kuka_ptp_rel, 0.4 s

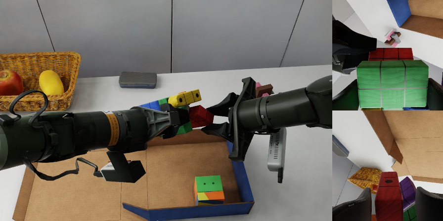R joints 25 85 -39 80 23 57, 289 -71 186, 39 65 -66, -92 31 -24, 39. L joints -39 81 -38 65 -20 80, 270 17 216, 47 -74 -47, 39 66 -65, 71. Camera -85 41 652, 66 -3 -75, -5 -100 0

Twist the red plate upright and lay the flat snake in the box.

R: PTP_REL {A1 2.15, A2 1.56, A3 -1.67, A4 -0.32, A5 -1.93, A6 1.92}
R: GRIP(40.1)
L: PTP_REL {A1 0.07, A2 -0.05, A3 -0.15, A4 -0.32, A5 -0.10, A6 0.36}
L: GRIP(54.6)
